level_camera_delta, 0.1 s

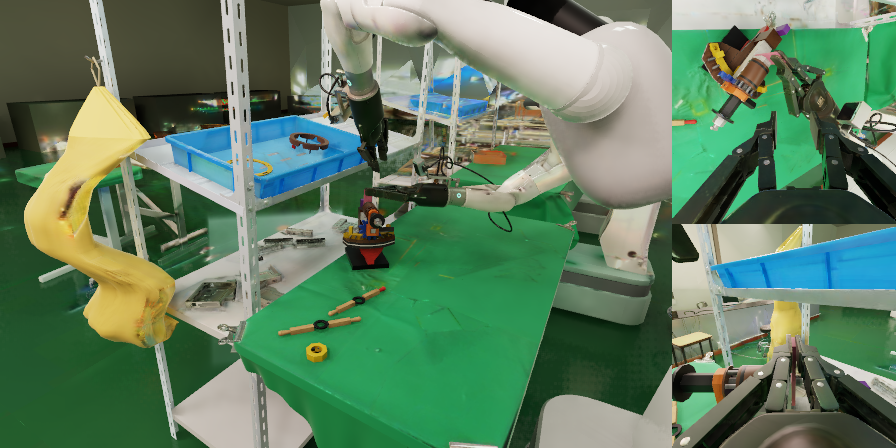R 97 328 1133, -98 -10 -14, -15 0 99, 4. L 115 223 1049, 24 80 55, 51 -59 63, 36. Camera 551, 0 35 94, 100 0 0

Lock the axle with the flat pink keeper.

R500506499500499500496 L500500500500500500502
